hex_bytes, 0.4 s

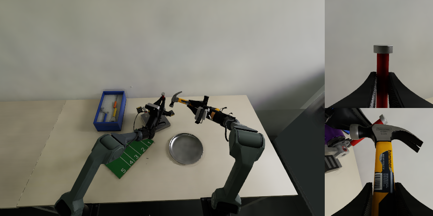R 154 678 599, -74 15 66, 28 -82 50, 25. L 0 690 645, 37 -22 90, 93 0 -38, 13. Camera 895, 0 77 64, 100 0 0

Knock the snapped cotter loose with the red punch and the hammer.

800800800800800800FFF7907FF7F0800800800FFF
